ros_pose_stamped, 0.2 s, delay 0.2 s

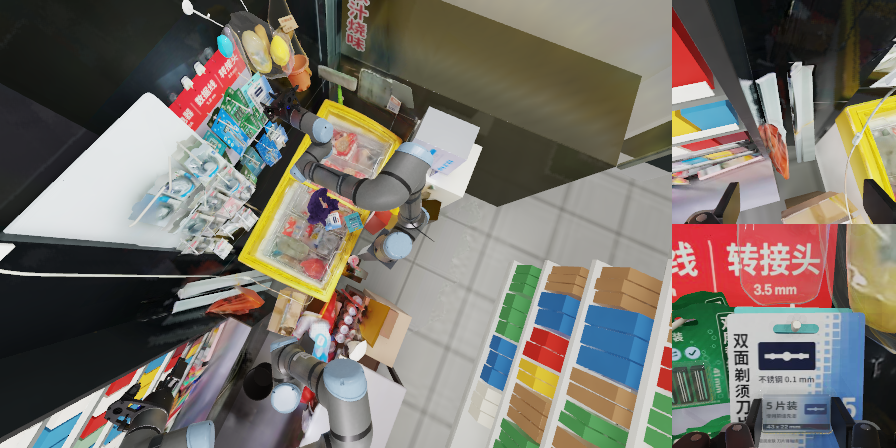R 797 -494 579, 98 2 -20, 2 -100 1, 52. L 375 442 594, 46 -3 -89, -1 -100 3, 87. Camera 172 -158 1378, 11 -13 -99, -79 -62 0
right_pose: {position: {x: 0.7968, y: -0.4941, z: 0.5790}, orientation: {x: -0.775, y: -0.011, z: -0.632, w: 0.003}}
right_gripper: {position: 0.0522}
left_pose: {position: {x: 0.3749, y: 0.4425, z: 0.5937}, orientation: {x: 0.971, y: 0.000, z: 0.238, w: 0.014}}
left_gripper: {position: 0.0871}

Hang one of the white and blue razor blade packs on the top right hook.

right_pose: {position: {x: 0.8017, y: -0.4933, z: 0.5788}, orientation: {x: -0.774, y: -0.011, z: -0.633, w: 0.003}}
right_gripper: {position: 0.0121}
